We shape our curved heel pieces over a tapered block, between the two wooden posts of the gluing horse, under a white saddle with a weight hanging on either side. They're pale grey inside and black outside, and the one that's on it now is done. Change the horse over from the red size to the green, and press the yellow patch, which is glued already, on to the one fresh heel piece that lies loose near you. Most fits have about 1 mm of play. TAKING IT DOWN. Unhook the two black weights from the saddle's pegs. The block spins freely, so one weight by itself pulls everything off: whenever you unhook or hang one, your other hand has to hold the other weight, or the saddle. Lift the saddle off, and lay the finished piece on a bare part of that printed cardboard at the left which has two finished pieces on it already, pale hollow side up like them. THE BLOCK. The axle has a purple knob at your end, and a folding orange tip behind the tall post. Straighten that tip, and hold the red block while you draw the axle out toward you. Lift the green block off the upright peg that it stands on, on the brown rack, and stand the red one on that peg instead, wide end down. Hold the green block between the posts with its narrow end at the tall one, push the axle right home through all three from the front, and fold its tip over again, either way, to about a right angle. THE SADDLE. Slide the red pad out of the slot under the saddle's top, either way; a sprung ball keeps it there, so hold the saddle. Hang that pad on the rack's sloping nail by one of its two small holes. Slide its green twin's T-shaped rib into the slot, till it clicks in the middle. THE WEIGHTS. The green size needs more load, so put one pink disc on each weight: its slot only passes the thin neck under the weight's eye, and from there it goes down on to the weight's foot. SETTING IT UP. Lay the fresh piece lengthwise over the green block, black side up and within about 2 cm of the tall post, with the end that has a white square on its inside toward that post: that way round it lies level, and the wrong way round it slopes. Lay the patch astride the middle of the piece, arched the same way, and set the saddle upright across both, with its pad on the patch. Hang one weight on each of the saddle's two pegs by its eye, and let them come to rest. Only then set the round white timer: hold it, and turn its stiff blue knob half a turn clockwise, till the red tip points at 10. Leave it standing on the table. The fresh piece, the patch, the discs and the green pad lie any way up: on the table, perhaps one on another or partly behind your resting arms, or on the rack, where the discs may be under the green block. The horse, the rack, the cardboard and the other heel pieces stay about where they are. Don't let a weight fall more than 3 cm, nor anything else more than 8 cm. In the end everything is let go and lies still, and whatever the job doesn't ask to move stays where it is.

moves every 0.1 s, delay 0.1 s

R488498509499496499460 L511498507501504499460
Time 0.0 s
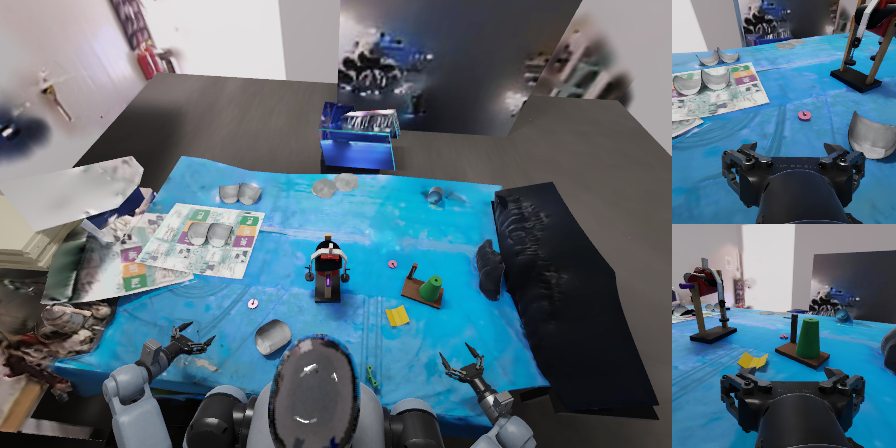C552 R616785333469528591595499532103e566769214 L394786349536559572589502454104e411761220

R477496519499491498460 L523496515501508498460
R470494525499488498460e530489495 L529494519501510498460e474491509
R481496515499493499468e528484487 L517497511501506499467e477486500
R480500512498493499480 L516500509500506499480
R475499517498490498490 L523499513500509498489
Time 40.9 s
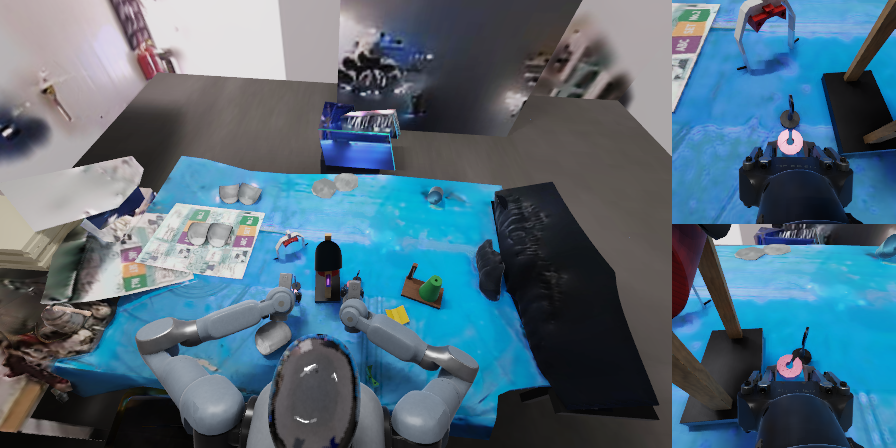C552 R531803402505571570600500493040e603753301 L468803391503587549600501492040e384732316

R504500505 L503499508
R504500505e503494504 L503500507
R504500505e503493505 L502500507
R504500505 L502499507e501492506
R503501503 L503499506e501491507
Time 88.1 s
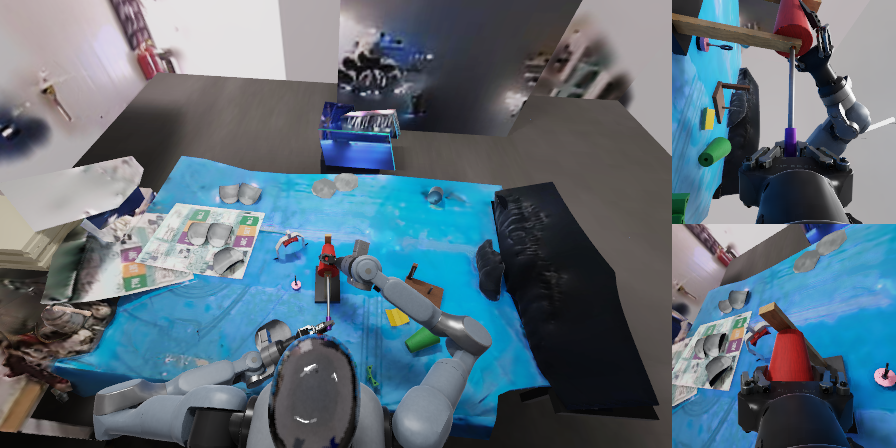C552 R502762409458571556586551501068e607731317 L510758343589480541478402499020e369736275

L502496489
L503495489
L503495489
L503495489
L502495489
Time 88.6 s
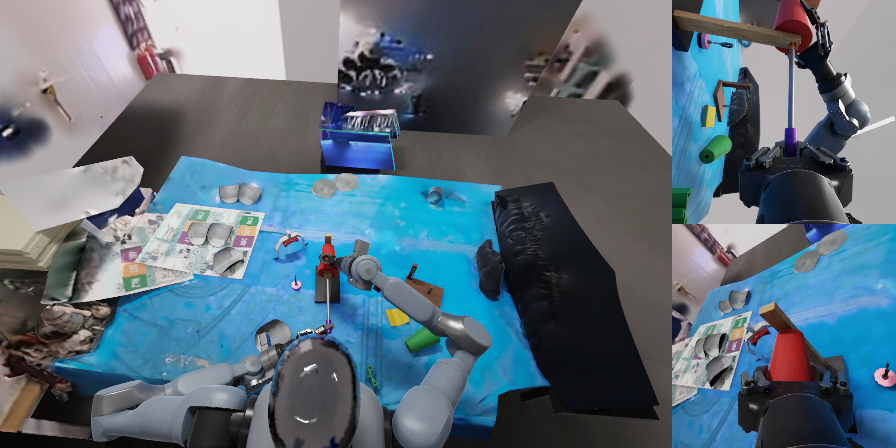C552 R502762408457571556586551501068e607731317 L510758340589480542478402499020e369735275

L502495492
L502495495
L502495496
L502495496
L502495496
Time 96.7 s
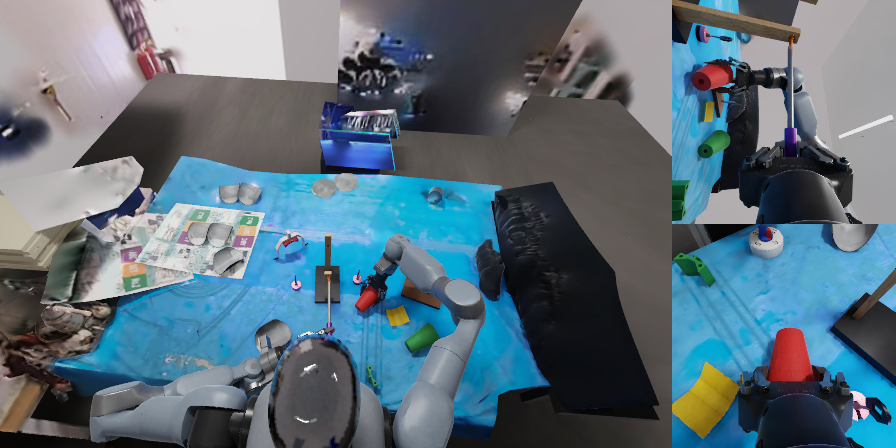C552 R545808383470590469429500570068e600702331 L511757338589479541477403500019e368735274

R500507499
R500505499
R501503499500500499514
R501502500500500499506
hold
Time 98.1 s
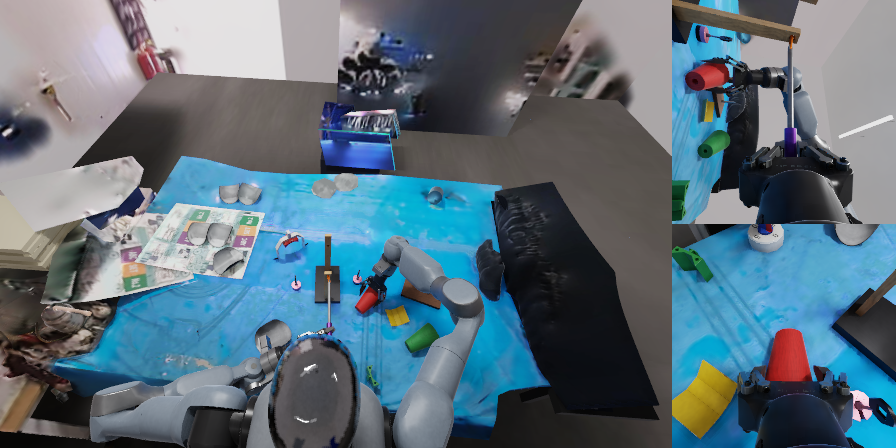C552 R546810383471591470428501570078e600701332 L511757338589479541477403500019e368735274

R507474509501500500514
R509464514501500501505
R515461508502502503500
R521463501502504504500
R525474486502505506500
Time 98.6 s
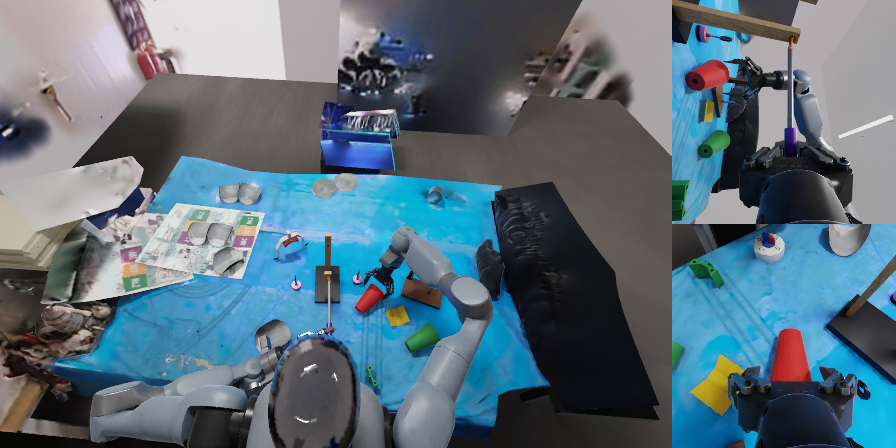C552 R554795385468591472431498572092e606695327 L511757338589479541477403500019e368735274

R520483478503506508500
R519490474502505508500
R519491475502505506500e531491463
R520490475503506505500e529491461
R521491475503507504500
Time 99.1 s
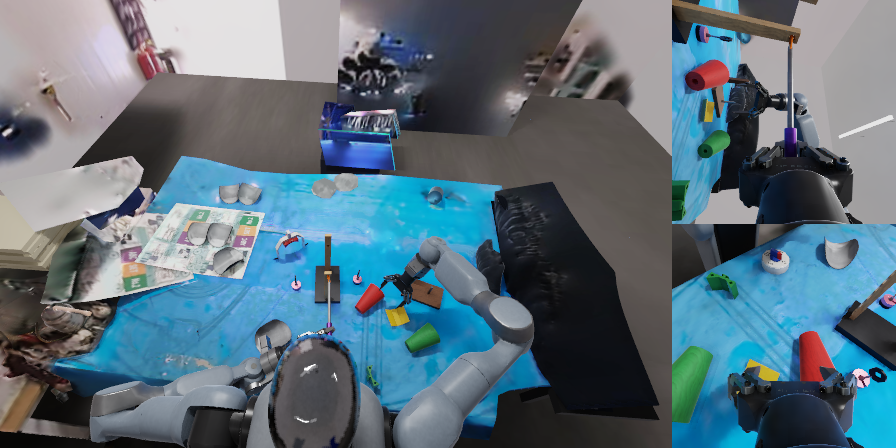C552 R565789374456587480440488579092e623692308 L511757338589479541477403500019e368735274

R521493475503507503500
R521494474503507502500
R521494475502508501500
R521495476502507500500
R522496477502507500500
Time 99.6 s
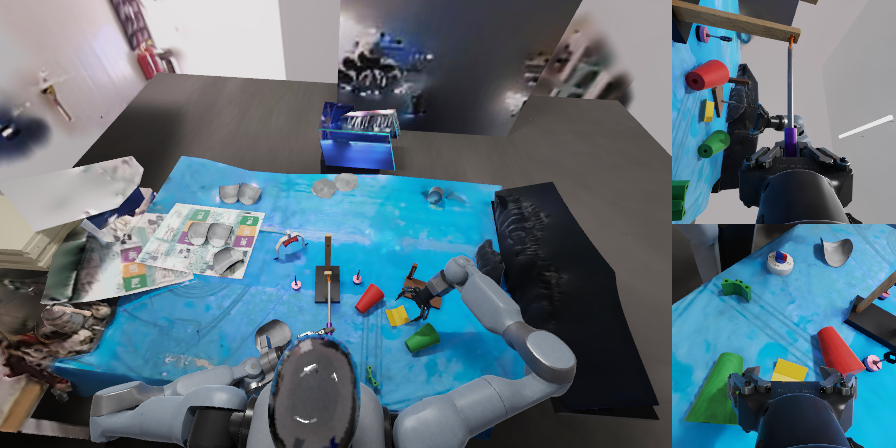C552 R578787361452587490452483586092e634691287 L511757338589479541477403500019e368735274

R523498477501507500500
R524504479498505498500
R525508482496502496500
R524509485496501496500
R516505491498501498500
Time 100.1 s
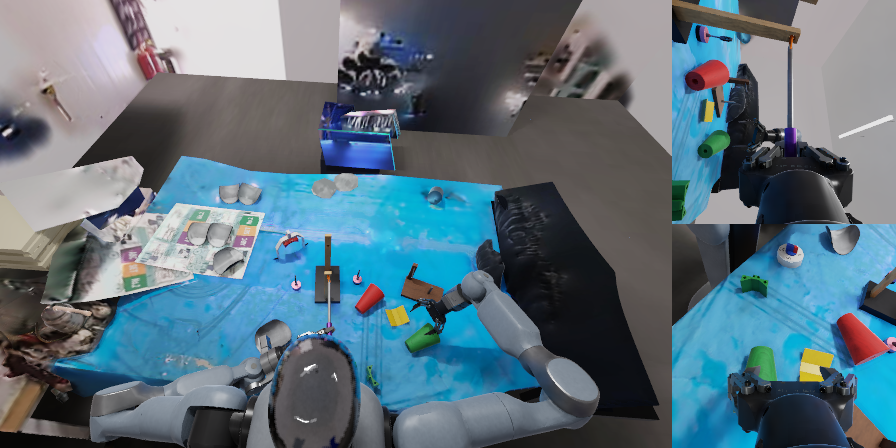C552 R590790351455589491458488590092e637692275 L511757338589479541477403500019e368735274

R513506493497500498500
R513508494496499498500
R513509495496499498500
R511507495496500498500
R508505496497500499500
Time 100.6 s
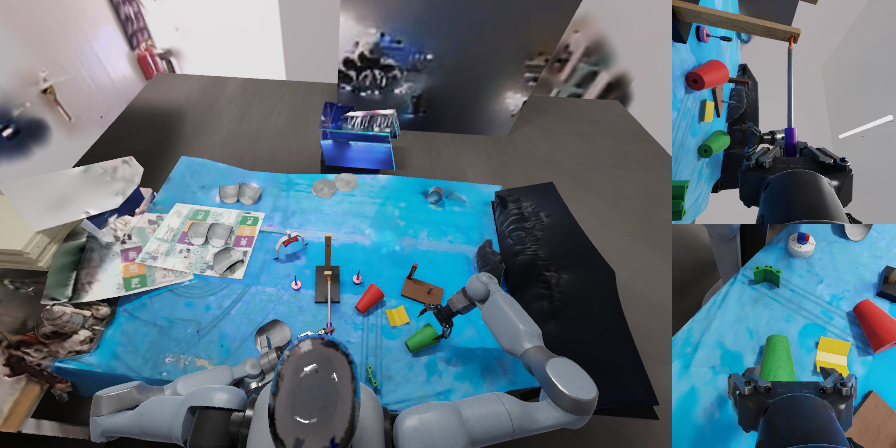C552 R597793348458590485458496591092e637692276 L511757338589479541477403500019e368735274

R506504498498499499500
R505504498
R505503498498499499500
R506504497
R505503498498500499500
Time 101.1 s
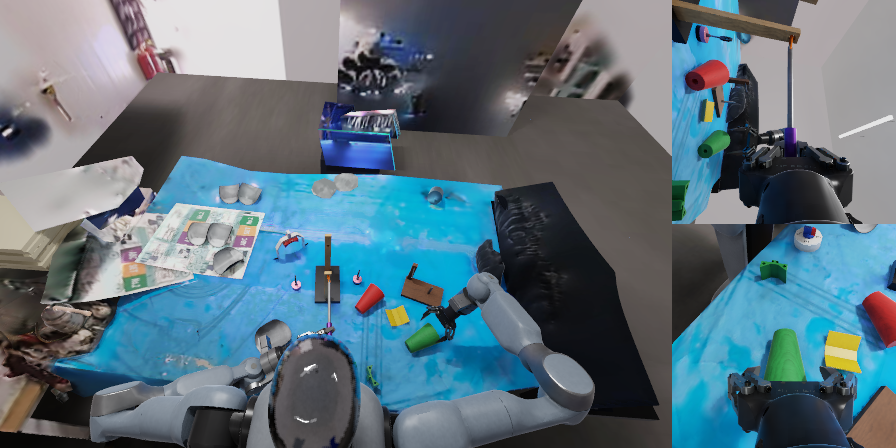C552 R600795346460590482457499590092e637692278 L511757338589479541477403500019e368735274

R503502498
hold
hold
hold
R496508498
R492517495
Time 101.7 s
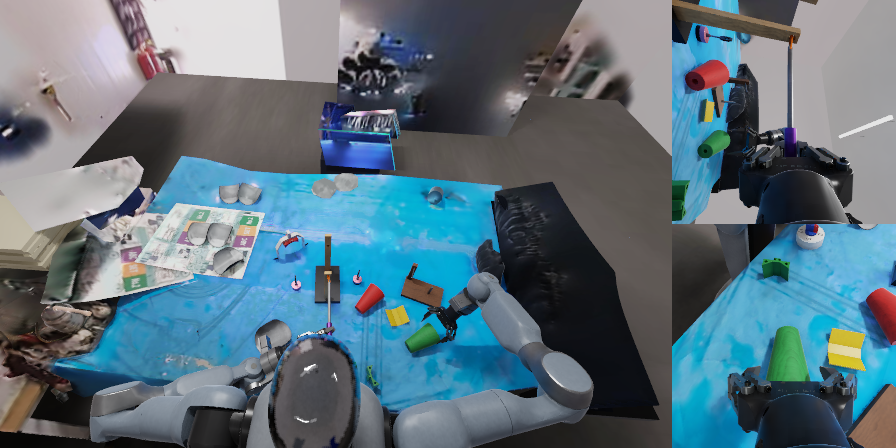C552 R600797346461590481457500590092e636692278 L511757338589479541477403500019e368735274

R491521493
R492518494
R495510496
R495508497
R495509499
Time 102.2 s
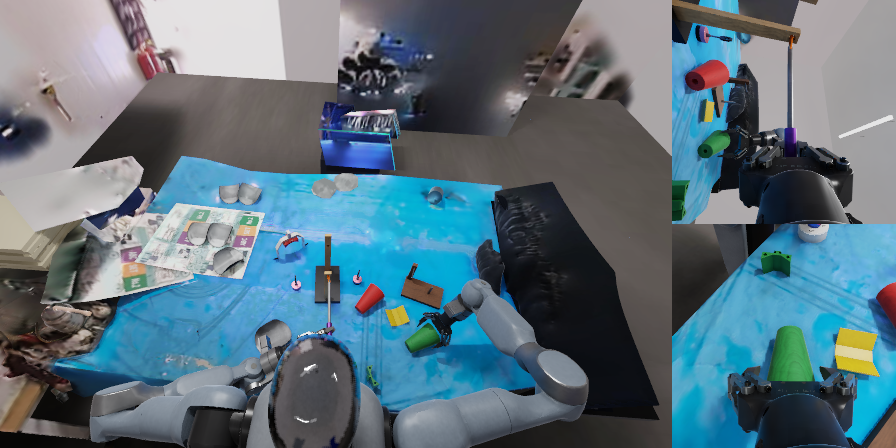C552 R597804344461590481457501590092e636693280 L511757338589479541477403500019e368735274

R495509497
R497505498
R497504499
R496506500
R496507499
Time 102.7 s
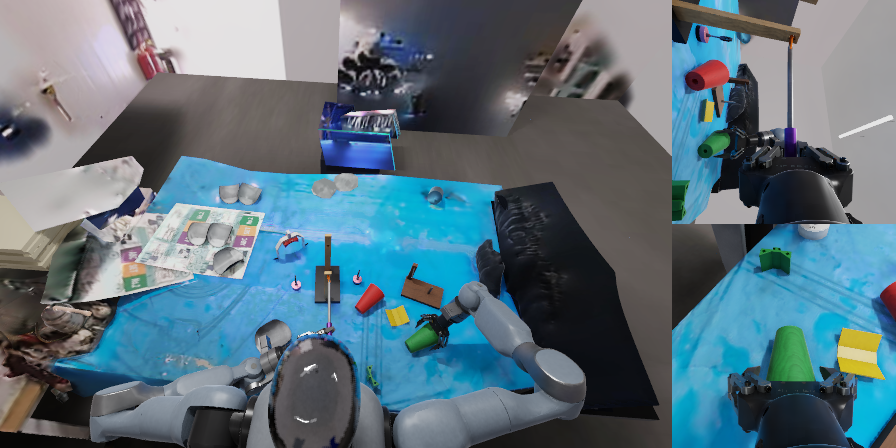C552 R596808343461590481457501590092e636694280 L511757338589479541477403500019e368735274

R496506498
R497505498
R497503499500500500463
R498501500501500500463
R499500500501499501472
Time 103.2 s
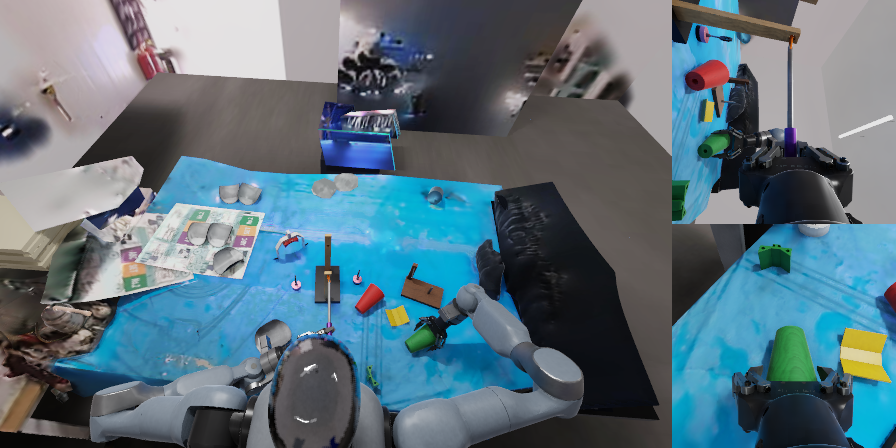C552 R595810343461590481457500591072e636694281 L511757338589479541477403500019e368735274

R499500500500499500484
R499500500500500500484
R500500500500500500484
hold
hold
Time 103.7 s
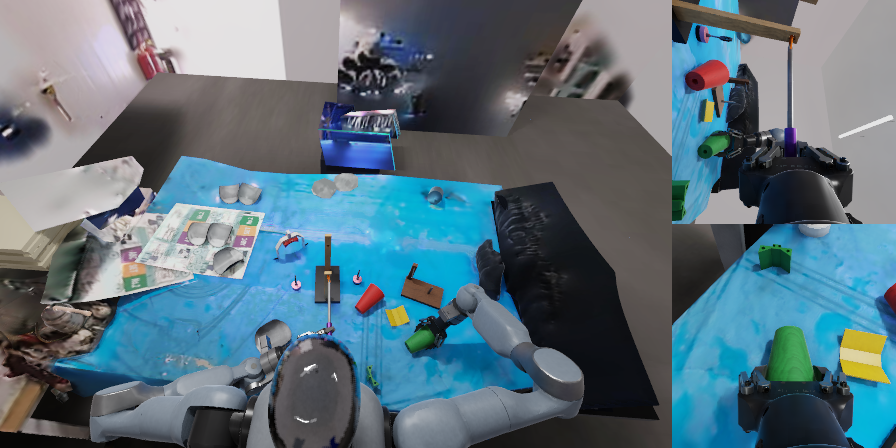C552 R595810342461590481457500590072e636694280 L511757338589479541477403500019e368735274

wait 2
R500486500
R499471500
R491461510501504502490
R483459518501508504490
R479468522501511505490
R477476525501513506490
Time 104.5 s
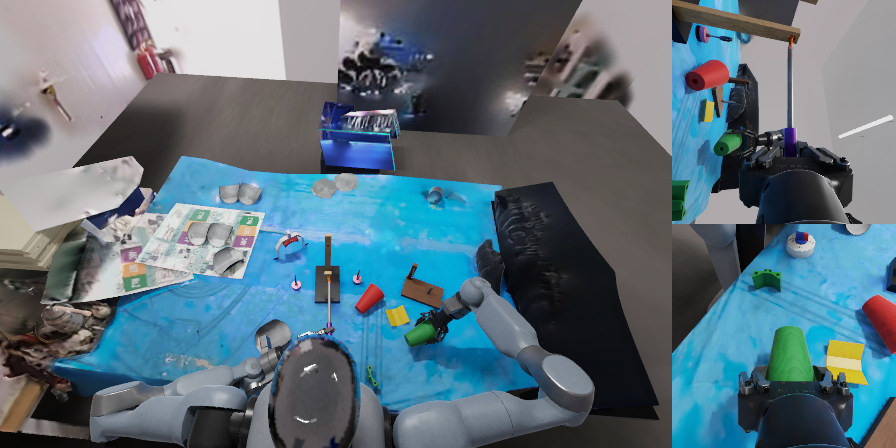C552 R590795346455588484467500594072e637692277 L511757338589479541477403500019e368735274

R479483521501511505490
R479483522501510505490
R476481524500512506490
R479482521501511505490
R479482521501511505490
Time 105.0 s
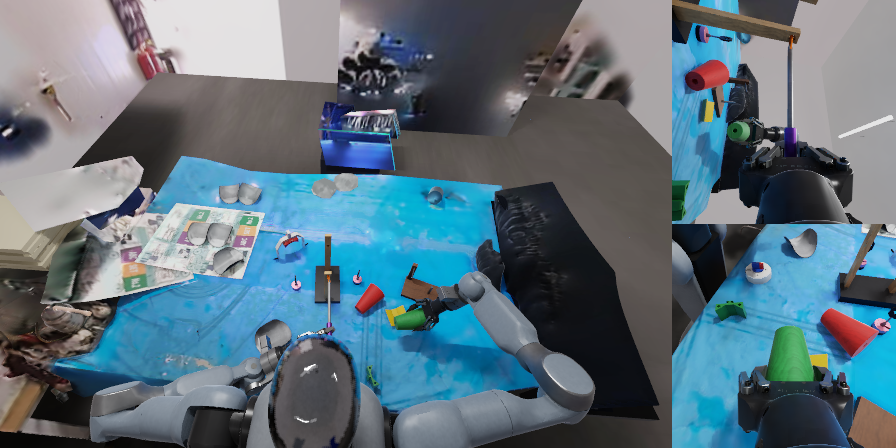C552 R580788356445583495488498599072e637692278 L511757338589479541477403500019e368735274

R475480523500512506490
R478482521501510505490
R478482520501510505490e500504499
R476480522500513506490
R478482519500511506490
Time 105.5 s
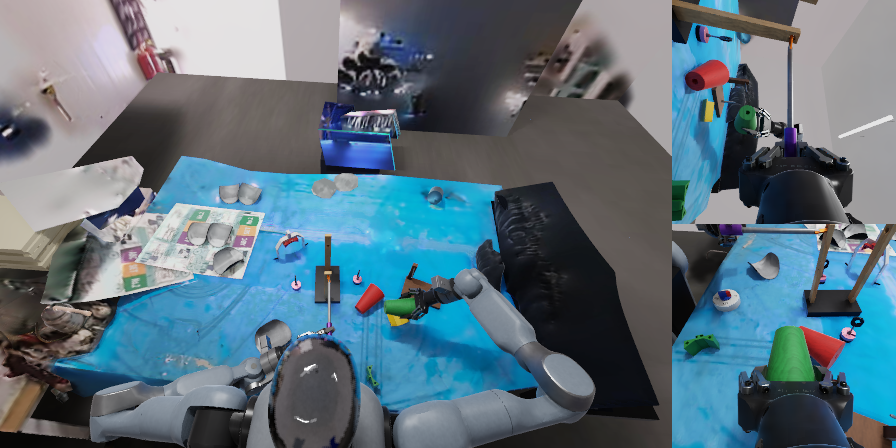C552 R569780367438578507510499599072e636692278 L511757338589479541477403500019e368735274

R478482518500510506490
R476480520499512506490
R477481518499510505490
R473478520499512506490
R468472526499515508490
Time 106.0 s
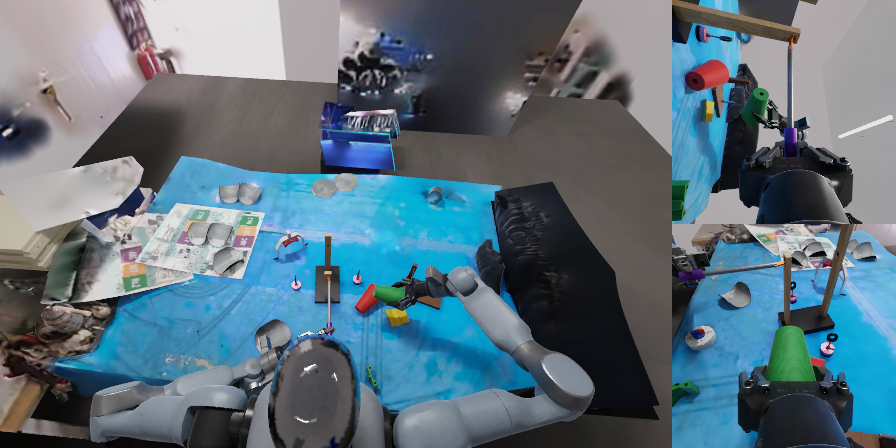C552 R559772377433572520532504595072e636693279 L511757338589479541477403500019e368735274

R463468526498515508490
R464469525497515508490e498506508
R464468524497515509490e498507509
R463468524497516509490
R462468523496515508490
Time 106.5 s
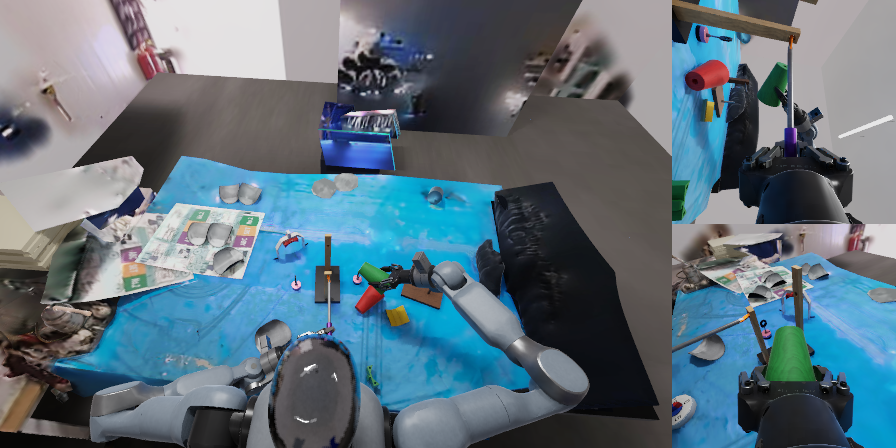C552 R542758391432564537558516580072e635694284 L511757338589479541477403500019e368735274

R461466521496514509490
R463465522496515509490
R463465521496515509490
R462465520496514509490
R462466520496514509490
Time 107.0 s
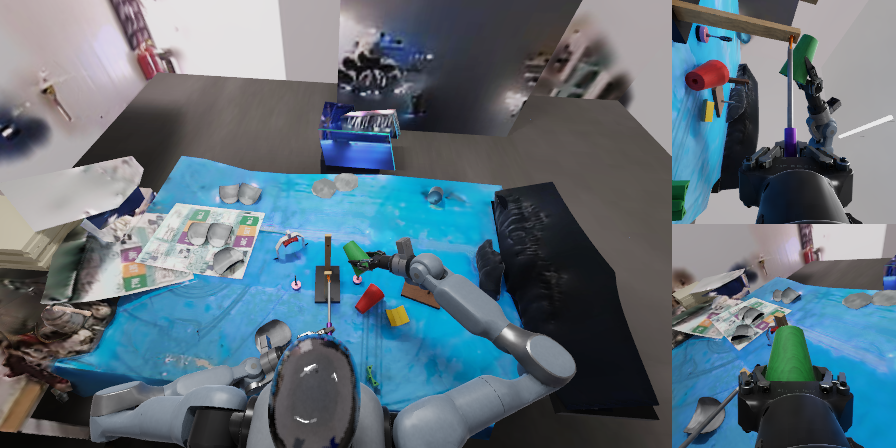C552 R525743402435558550574533558072e631694294 L511757338589479541477403500019e368735274

R465469518495515507490
R467472514493515506490e483486529
R471478508492514504490e483484528
R477485504492513502490
R485490501495508502490
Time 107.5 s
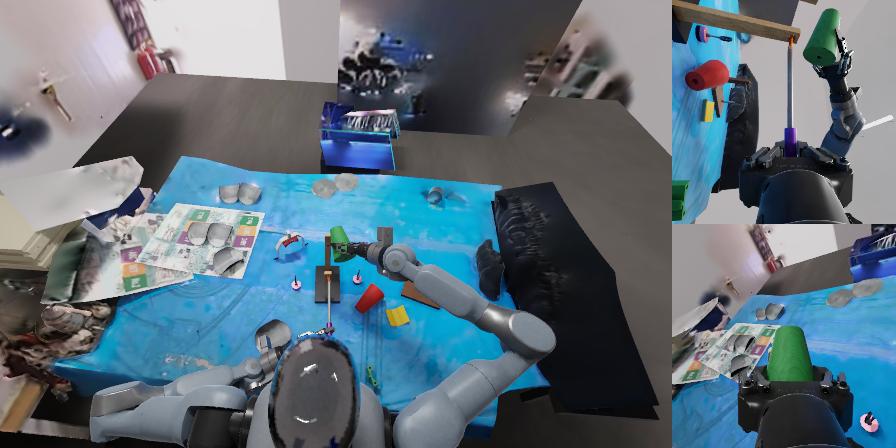C552 R511735409446561558584547529072e624690308 L511757338589479541477403500019e368735274

R487491500495507501490
R490494500494509500490
R486492499495507501490
R492493500497504501490
R494494501497504501490
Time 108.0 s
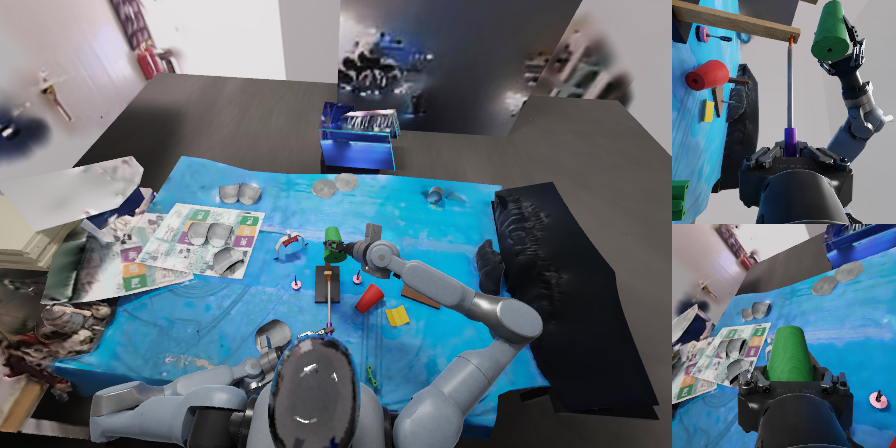C552 R506735407452567557586549514072e618687315 L511757338589479541477403500019e368735274

R494494502497506501490
R491493501496506501490e489506513
R491494500496505500490e489509513
R492495501496505501490
R495495501498503501490
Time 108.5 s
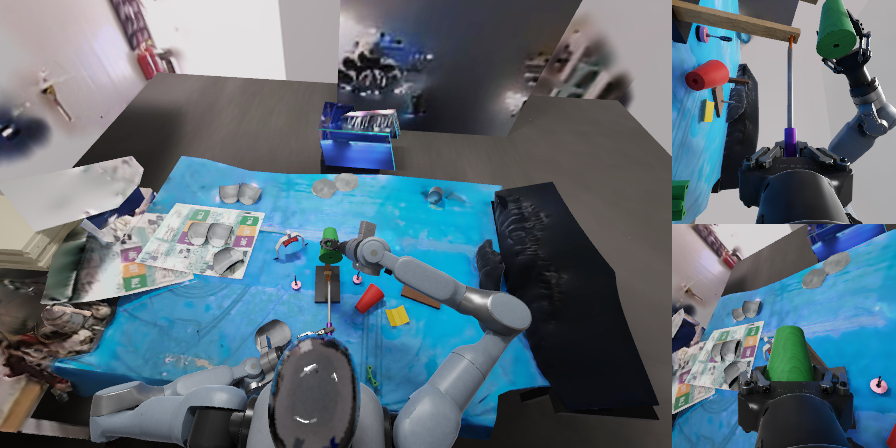C552 R504735406458572556587550501072e614688320 L511757338589479541477403500019e368735274

R498494502
R500494503
R499494502
R499494502
R499494502
R500495502
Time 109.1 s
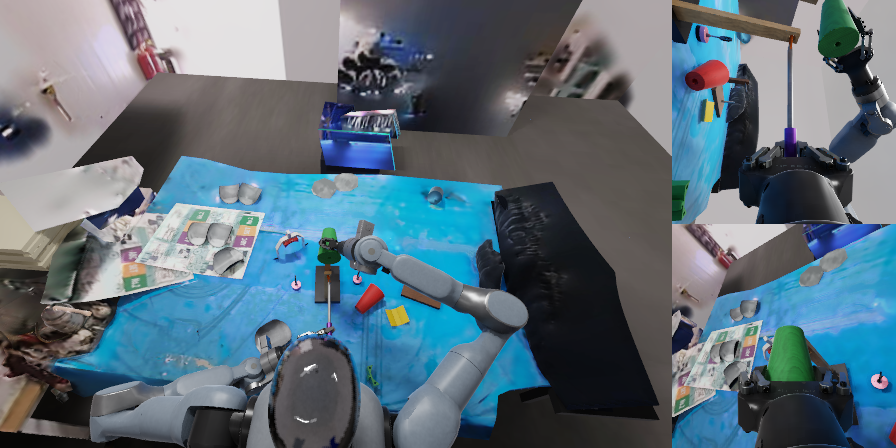C552 R503734407458572556587550500072e613688321 L511757338589479541477403500019e368735274

R500497501
hold
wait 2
R499507499
R498514498
R498521496499499500490
